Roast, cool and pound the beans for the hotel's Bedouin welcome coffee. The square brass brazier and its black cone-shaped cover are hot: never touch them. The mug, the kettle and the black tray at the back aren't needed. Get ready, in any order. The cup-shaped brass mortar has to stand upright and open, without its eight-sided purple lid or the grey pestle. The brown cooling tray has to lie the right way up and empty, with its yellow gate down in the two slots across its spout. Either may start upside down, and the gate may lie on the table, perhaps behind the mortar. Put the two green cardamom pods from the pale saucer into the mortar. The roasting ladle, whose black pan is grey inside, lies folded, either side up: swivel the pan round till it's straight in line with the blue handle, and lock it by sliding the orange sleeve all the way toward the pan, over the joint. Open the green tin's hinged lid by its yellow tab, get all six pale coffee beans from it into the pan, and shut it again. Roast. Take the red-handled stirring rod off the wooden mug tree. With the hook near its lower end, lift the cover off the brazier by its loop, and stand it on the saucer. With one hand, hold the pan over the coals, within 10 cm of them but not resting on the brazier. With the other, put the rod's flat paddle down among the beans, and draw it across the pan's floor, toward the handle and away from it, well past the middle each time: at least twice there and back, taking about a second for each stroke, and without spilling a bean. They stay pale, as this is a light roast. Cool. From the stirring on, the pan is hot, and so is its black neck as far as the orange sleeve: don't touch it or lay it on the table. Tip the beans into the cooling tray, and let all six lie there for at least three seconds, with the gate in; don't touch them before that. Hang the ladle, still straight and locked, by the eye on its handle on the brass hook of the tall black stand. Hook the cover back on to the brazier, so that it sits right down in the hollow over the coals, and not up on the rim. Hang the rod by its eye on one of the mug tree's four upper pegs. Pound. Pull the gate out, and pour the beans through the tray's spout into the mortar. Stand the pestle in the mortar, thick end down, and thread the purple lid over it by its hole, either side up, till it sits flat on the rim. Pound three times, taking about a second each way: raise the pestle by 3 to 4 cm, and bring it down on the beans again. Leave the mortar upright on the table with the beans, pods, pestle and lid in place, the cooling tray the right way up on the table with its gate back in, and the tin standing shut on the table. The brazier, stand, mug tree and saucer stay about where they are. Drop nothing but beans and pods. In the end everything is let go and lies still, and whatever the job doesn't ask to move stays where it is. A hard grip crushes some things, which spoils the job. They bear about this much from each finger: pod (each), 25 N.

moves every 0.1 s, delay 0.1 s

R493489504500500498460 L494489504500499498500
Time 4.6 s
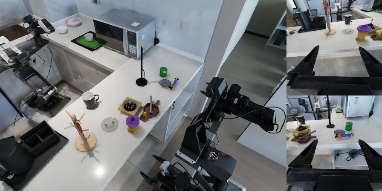C547 R603706465419503559559507581101 L506708332421506560561512579101

R486478509499499496460 L487476507501499496500
R479473516498500493460 L477469513500498492500
R474472517498499493470 L472468521499500490500
R472478518499499493482 L470476522498499490500
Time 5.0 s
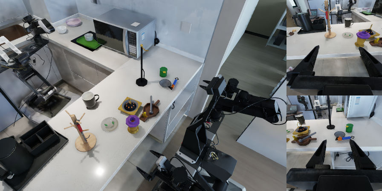C547 R596697470419510557558505581045 L500697337420509560560506579101

R473483518499499494493 L470484520498498492500
R472489519498500494500 L472490521498498493500
R471491519497500495500 L473494523498499493500
R467500510492499495500 L481501530496502492500
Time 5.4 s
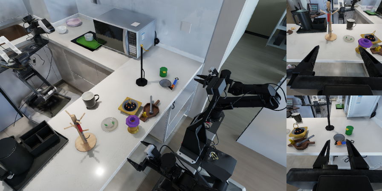C547 R585693477420518557558503581039 L490690344420515558559501581101

R467507506487501496500 L486509533495501492500
R465513496484499497500 L497515538494504492500
R467516495483501497500 L503519538494505492500
R468517493483500497500 L505520537494505493500
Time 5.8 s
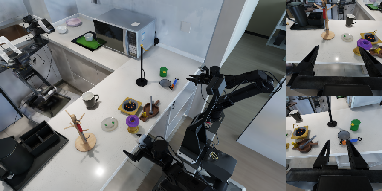C547 R574697478422533554561518577039 L487694355422526557559500581101

R468518493482500496500 L505519535493504494500
R469518494482501496500 L505520535493503494500
R468518494482501497500 L504519535494503494500
R469518494482502497500 L504520535493504493500
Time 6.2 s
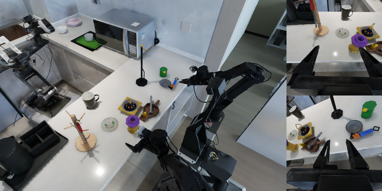C547 R562705476425549545564535568039 L488701367427536557562500579101

R469518494483502496500 L504521534493503493500
R469517495483502497500 L504521534493502494500
R469517496482502497500 L504521534493502494500
R470517496482502497500 L505521534493503494500
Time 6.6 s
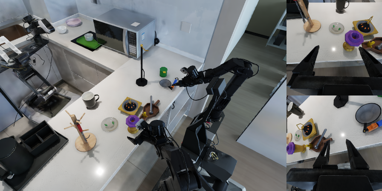C547 R551713473429562533568548555039 L490707379432546557564500577101

R470517496483502497500 L505521534493503494500
R470517496483503497500 L505521534493503494500
R469518497482503497500 L505521534493503494500
R469517497483502498500 L505521533494503494500
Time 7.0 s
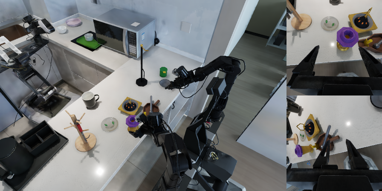C547 R539720470432571517571558539039 L491713391438555555566500575101

R470517497483503497500 L505520532494502494500
R481511499490502498500 L503514520496501496500
R483509500492501499500 L501507509
R483507498490501499500 L501503502
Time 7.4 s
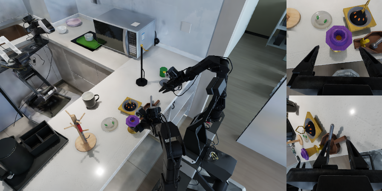C547 R531726469435576506574562526039 L492718399442561553568500574101

R481508499490502499500
R487507500494502499500
R490505499495501499500
R491504498495500500500
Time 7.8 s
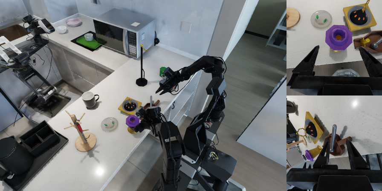C547 R526729468436577498576563518039 L492718399442561554568500574101

R490502500495501500500
R492503500496501500500
R491502500496501500500
R492503500496501500500
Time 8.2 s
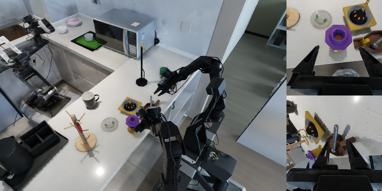C547 R523731467436577494576564513039 L493719399442561554568500573101

R492503500496501500500
R495502500
R497499500
R498498500
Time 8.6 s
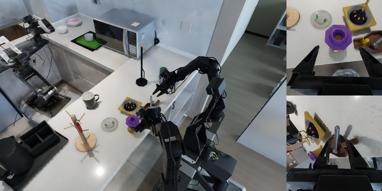C547 R521732467437577492576564510039 L493718399442561554568500573101

R498498500
R499498500
R499498500
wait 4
R493508499 L494505505
R487515499502501500500 L488509510
R489514499 L490509508
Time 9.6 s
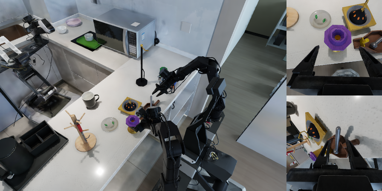C547 R519734468436577493576564509039 L492720401443561554569500573101

R491514497 L489510507499498500500
R490512498 L489509508
R490510498 L489509508
R493510498 L491509506
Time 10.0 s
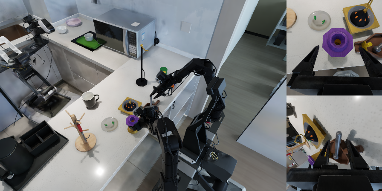C547 R516738467437577493576564510039 L488723404442562553568500574101

R495506499 L493507506
R496504500 L493506505
R496504500 L493506504
R497503499 L495504503
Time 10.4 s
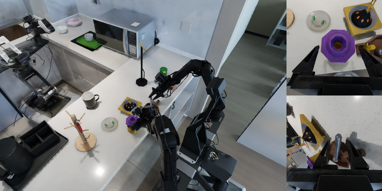C547 R514740467437577493576564510039 L486725406442562553568500574101

R498502499 L495504503
L494503504
L494503503
R499500500500500500461 L496502501
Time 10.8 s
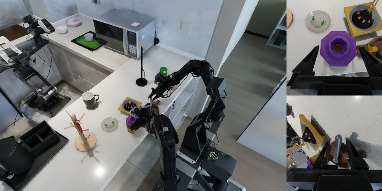C547 R514741467437577493576564510039 L485727407442562553568500574101

R499500500500500500461 L498500500
R500500500500500500476
R500500500500500500487
R500500500500500500487
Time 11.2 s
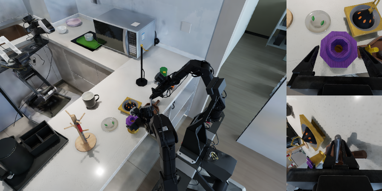C547 R514740467437577493576564510014 L485727407442562553567500574101

R500500500500500500487
L499499500500500501460
L500500500500500501460
L500500500500500500460
L500500501500500500460
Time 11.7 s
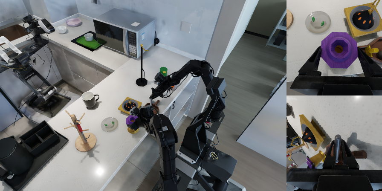C547 R514740467437577493576564510014 L484727408442562553568500574085

L500500500500500500460
L500500500500500500460
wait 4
R501488499 L501488500
R501475499 L501475500
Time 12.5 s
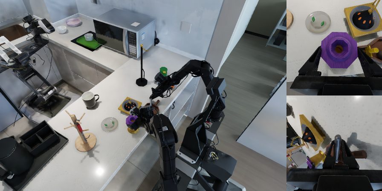C547 R514741467437578493577563509014 L485727407442563552568501574085

R494464503505500501490 L492472492
R487459507510500503490 L483473485503499501490
R483463509515499502490 L476482475502498501490
R482469510517498501490 L474487473
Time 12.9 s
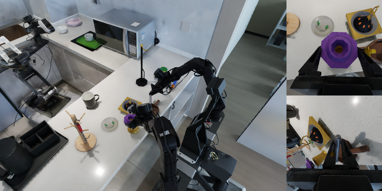C547 R511729470438579503578560516014 L480719403442562553568501573085

R480470510518498501490 L474494471
R479470511518499501490 L473497472502498501490
R479471510518499500490 L477510475
R479472510519499500490 L480520478501497500490
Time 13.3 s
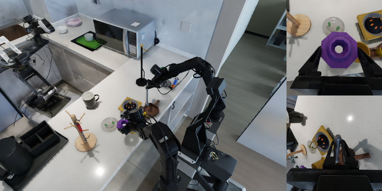C547 R505718475439576523578553532014 L470719393441561553567500574085

R479476510519499501490 L487531484
R480480510518499501490 L490538488
R480485511518499500490 L494541491
R480488511518500500490 L494542491
